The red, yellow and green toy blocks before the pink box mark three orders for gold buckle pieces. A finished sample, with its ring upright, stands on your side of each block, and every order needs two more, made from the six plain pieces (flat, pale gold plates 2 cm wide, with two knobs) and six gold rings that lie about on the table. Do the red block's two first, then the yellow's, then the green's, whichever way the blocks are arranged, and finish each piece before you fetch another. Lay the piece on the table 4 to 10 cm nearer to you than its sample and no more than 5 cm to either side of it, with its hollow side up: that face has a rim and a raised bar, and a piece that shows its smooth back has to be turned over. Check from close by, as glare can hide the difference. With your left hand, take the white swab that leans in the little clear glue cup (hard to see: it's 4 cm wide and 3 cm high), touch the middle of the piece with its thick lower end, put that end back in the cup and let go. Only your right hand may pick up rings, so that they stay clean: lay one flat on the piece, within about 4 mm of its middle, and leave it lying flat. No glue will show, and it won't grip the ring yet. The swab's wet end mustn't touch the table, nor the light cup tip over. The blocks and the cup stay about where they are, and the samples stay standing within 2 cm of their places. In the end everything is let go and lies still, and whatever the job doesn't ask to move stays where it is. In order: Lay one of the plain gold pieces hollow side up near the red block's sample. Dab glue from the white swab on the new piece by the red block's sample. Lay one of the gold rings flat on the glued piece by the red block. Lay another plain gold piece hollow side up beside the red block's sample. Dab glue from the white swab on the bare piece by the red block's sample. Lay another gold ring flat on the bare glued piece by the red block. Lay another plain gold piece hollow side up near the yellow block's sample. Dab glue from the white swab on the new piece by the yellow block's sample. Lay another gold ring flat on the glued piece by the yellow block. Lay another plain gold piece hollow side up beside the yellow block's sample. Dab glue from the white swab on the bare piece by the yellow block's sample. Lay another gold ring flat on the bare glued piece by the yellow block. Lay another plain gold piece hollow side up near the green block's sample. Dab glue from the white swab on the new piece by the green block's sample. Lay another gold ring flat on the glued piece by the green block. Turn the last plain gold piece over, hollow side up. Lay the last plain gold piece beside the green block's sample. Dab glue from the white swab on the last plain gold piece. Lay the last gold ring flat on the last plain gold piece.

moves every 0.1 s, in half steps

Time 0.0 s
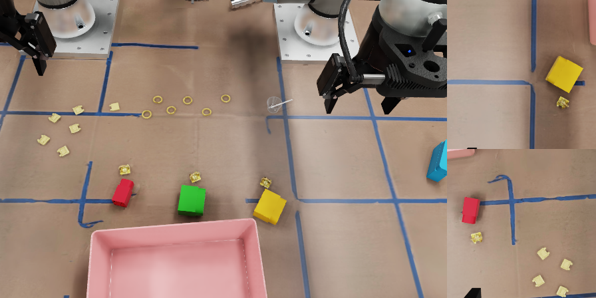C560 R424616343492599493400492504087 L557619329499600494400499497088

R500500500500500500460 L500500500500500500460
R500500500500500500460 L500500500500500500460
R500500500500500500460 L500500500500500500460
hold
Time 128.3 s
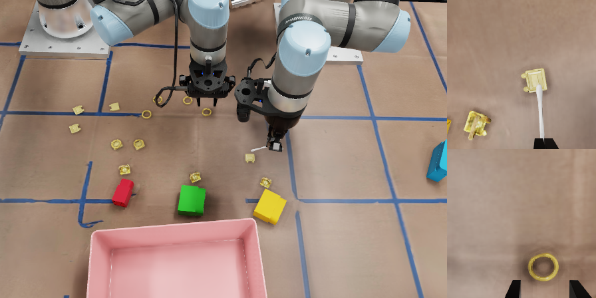C560 R499696390500600500400500498036 L537684352500600500515500599002

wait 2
L509496516
L534488559
L566482620502500502498
L587484680501502504498
L594496720501502506498
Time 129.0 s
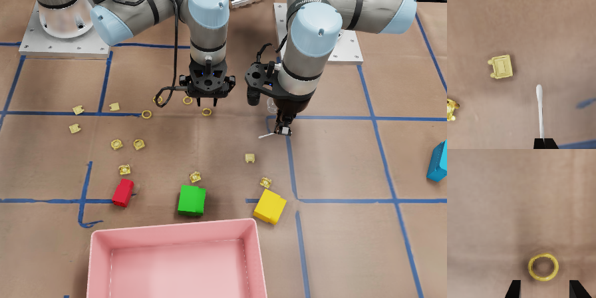C560 R499696390500600500400500498036 L542682360500600500515500599002

L585512725501502506498
L563522690
L541522633
L521518583
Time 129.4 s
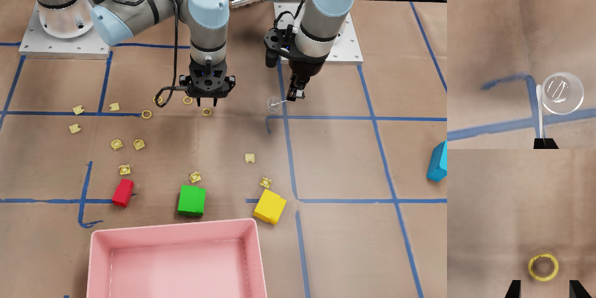C560 R499696390500600500400500498036 L552683386497600500516501599002

L510512545
L506508523
L502504513
L501504506
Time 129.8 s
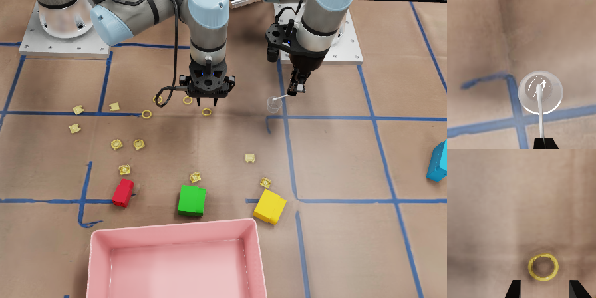C560 R499696390500600500400500498036 L553684390497600500516500599002

L501502504
hold
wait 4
R501508496 L500512498
R501516492 L500524498
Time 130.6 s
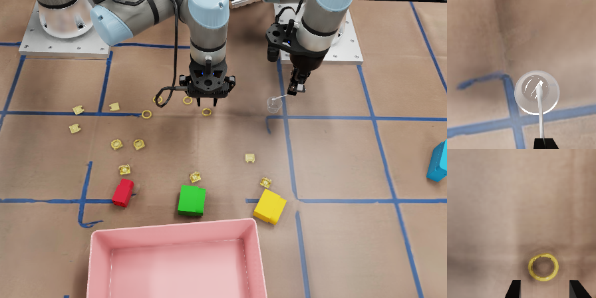C560 R499696390500600500400500498036 L553685391497600500516500599002

R500522488 L500534498
R501528486 L500540500
R499528484 L500542502500502498498
R499526484 L500540502
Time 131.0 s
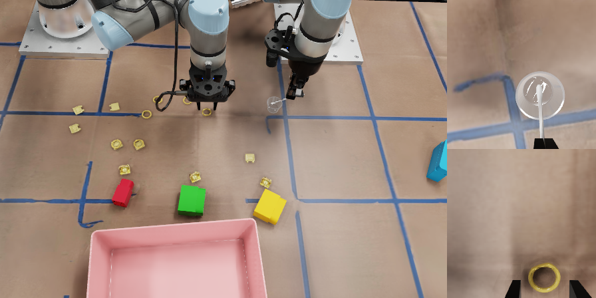C560 R499699389500600500400500498036 L553689391497600500516500599002

R501522486 L500534502
R500516490 L500524502
R501512494 L500516502
R501508496500500500494 L500508502
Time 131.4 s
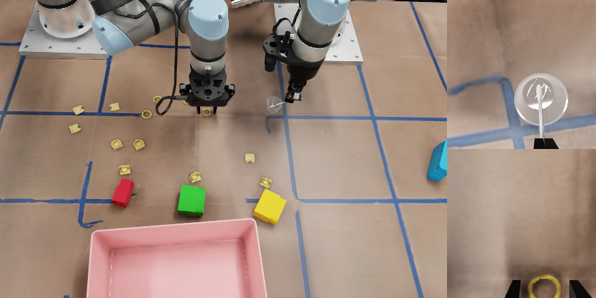C560 R499701388500600500400500498036 L553692391498600500516500599002

R500506498500500500494 L500504502
R500504498500500500494
hold
hold
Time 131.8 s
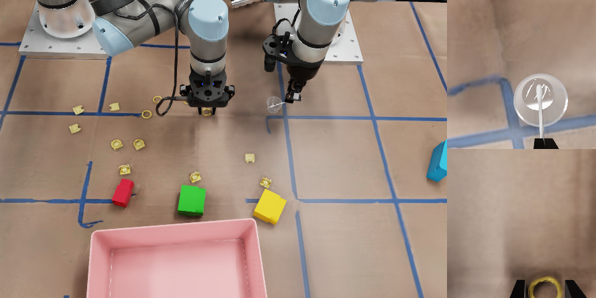C560 R499702388500600500400500498029 L553692391498600500517500599002

hold
hold
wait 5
R500498500500500500485 L500500498500500500534
R500500500500500500485 L500500498500500500534
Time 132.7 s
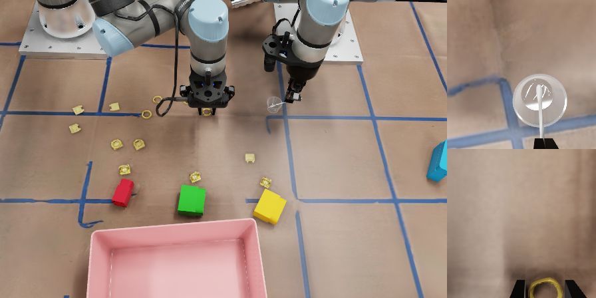C560 R499702387500600500400500498029 L553692391498600501517500599002

R500500502500500500485 L500500498500500500534
R500500502 L500500498500500500534
R500500502500500500491 L500500498500500500526
R500500502500500500491 L500500498500500500511
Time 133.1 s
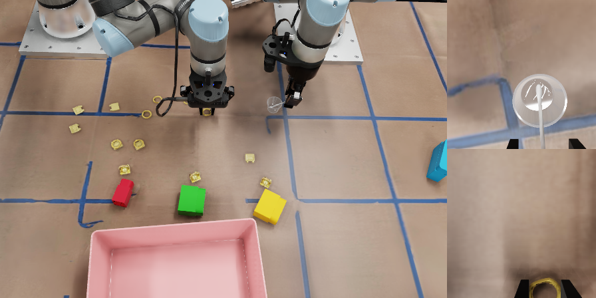C560 R499702387500600500400500498024 L553693391498600501517500599036

R500500500500500500491
R500500500
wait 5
R500478500 L513468498
R500456500 L525436498
R500456500 L523436498
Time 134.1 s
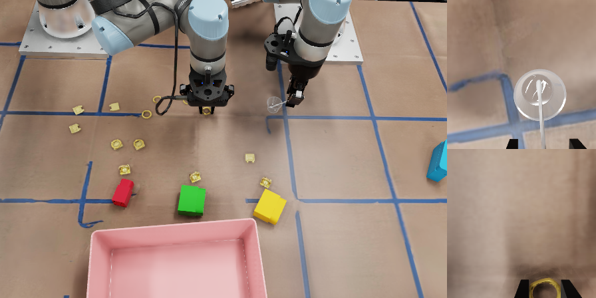C560 R499700388500600500400500498024 L554690391498600501517499599036

R500464498 L519448497
R500478500 L510468500
R500488500 L506484499
R500494500 L502492500
